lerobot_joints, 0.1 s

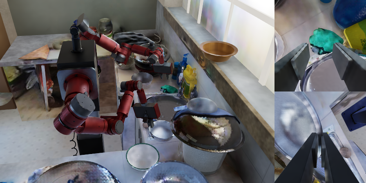R joints 137 -120 39 67 2 -118 0, 391 -152 121, 26 -20 -95, -77 54 -33, 5. L joints -142 -83 148 -57 -25 85 -101, 604 390 125, 26 22 -94, 85 -51 12, 40. Camera 153 -1248 1134, 11 82 -56, 99 -14 0
{"right_j1.pos": 137.3, "right_j2.pos": -119.7, "right_j3.pos": 39.2, "right_j4.pos": 66.7, "right_j5.pos": 2.1, "right_j6.pos": -118.0, "right_j7.pos": 0.1, "right_grip.pos": 6, "left_j1.pos": -142.5, "left_j2.pos": -83.4, "left_j3.pos": 148.1, "left_j4.pos": -57.1, "left_j5.pos": -25.3, "left_j6.pos": 85.1, "left_j7.pos": -101.2, "left_grip.pos": 51}

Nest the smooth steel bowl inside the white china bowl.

{"right_j1.pos": 141.3, "right_j2.pos": -123.0, "right_j3.pos": 40.6, "right_j4.pos": 66.2, "right_j5.pos": 2.9, "right_j6.pos": -121.4, "right_j7.pos": 0.6, "right_grip.pos": 0, "left_j1.pos": -142.5, "left_j2.pos": -83.4, "left_j3.pos": 148.1, "left_j4.pos": -57.1, "left_j5.pos": -25.3, "left_j6.pos": 85.1, "left_j7.pos": -101.2, "left_grip.pos": 51}
